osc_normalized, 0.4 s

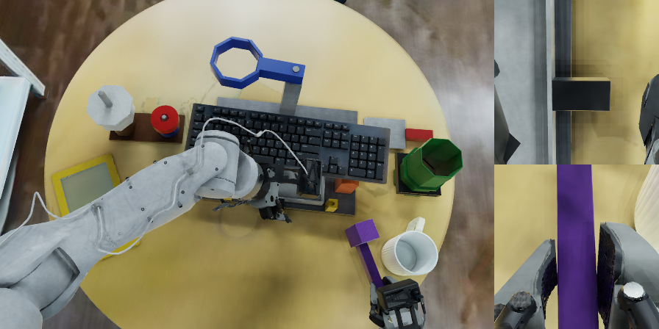R 284 -245 59, 75 34 -57, 41 -91 0, 22. L 424 -32 95, 4 -57 -82, -100 -6 0, 70. Camera 221 22 918, 31 5 -95, 16 -99 0

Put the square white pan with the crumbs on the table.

[-0.002, -0.002, -0.003, 0.000, 0.000, 0.000, 1.00, 0.016, 0.002, -0.219, -0.003, -0.004, -0.015, -0.17]
